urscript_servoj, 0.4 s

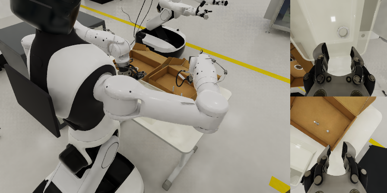R joints -12 -27 5 -95 -8 4 53, 528 -288 175, 46 25 -85, 47 -88 0, 33. L joints 7 -57 9 -106 10 -22 -69, 324 49 111, -10 -18 -98, -99 10 8, 64. Camera -307 -582 879, 57 44 -69, 61 -79 0
servoj([-0.2115, -0.4670, 0.0818, -1.6637, -0.1381, 0.0716, 0.9216]) # right
rq_move(189) # right
servoj([0.1269, -0.9904, 0.1594, -1.8560, 0.1687, -0.3842, -1.2038]) # left
rq_move(126) # left

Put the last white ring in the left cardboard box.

rq_move(186) # right
servoj([0.1358, -1.0364, 0.2133, -1.8415, 0.2093, -0.4060, -1.1658]) # left
rq_move(123) # left
